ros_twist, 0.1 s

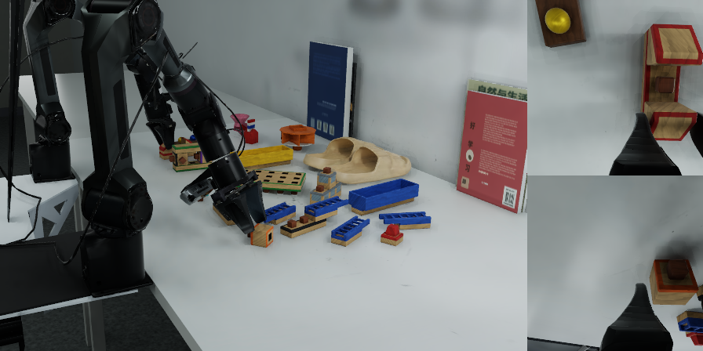R 250 -267 41, 31 -39 -87, 78 62 -1, 47. L 290 332 43, 25 2 -97, 8 -100 0, 40. Camera -200 -1169 451, 44 84 -30, 89 -46 1

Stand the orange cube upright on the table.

right_twist: {linear: {x: 0.012, y: -0.009, z: -0.027}, angular: {x: 0.00, y: 0.00, z: 0.00}}
right_gripper: {position: 0.048}
left_twist: {linear: {x: -0.006, y: -0.003, z: 0.080}, angular: {x: 0.00, y: -0.04, z: -0.02}}
left_gripper: {position: 0.040}
